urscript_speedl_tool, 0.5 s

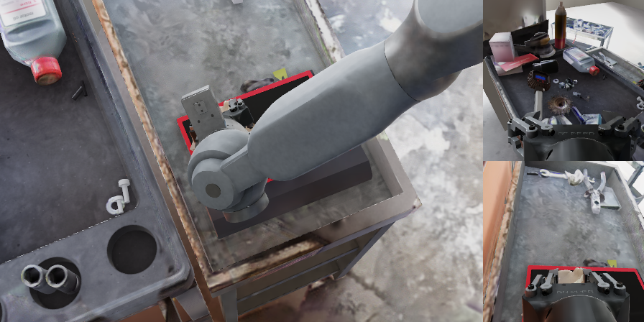R -35 984 423, -5 78 62, 92 -21 34, 36. L -462 691 130, 19 59 78, 98 -5 -20, 102. Camera 865, 0 95 32, 100 0 0

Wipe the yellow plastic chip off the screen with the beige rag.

speedl(in_tool([0.012, 0.001, 0.008, 0.00, 0.00, 0.00]), a=5) # right
rq_move(255) # right
speedl(in_tool([0.000, 0.000, 0.000, 0.00, 0.00, 0.00]), a=5) # left
rq_move(0) # left
